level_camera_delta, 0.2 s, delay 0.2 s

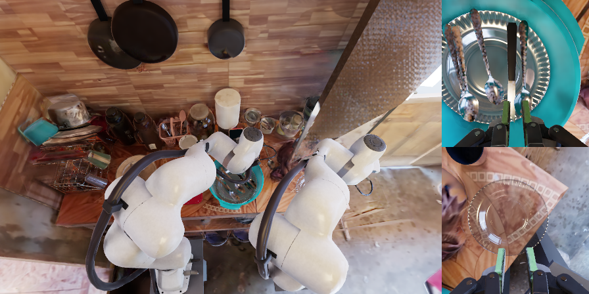R 500 979 388, 7 100 5, 60 0 -80, 29. L 90 1023 446, -2 100 2, 80 1 60, 18. Camera 1210, -2 87 49, 100 2 0

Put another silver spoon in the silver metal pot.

R500500500500500500501 L518500505497500497501
